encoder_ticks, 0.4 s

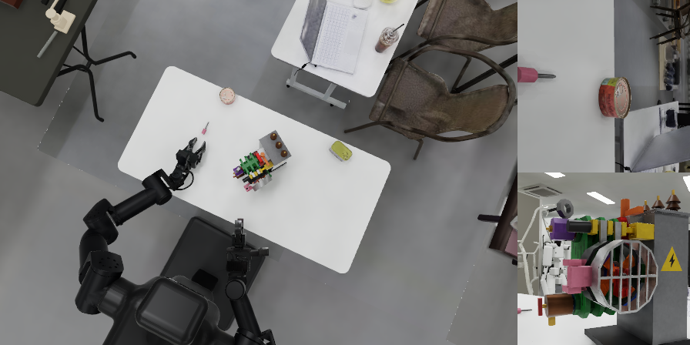R joints 23 -25 45 -112 -95 -24 15, 330 -30 144, 90 43 0, 1 -1 -100, 106. L joints -10 40 -44 -79 49 -8 26, 541 295 40, 93 4 -37, 4 -100 -2, 38. Camera 423 -72 1383, 9 4 -100, 45 -89 0
2308,1761,2557,778,972,1778,2219,106,1930,2502,1547,1152,2610,1959,2349,38

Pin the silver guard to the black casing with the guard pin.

2308,1761,2557,778,972,1778,2219,106,1919,2490,1555,1185,2621,1953,2332,37
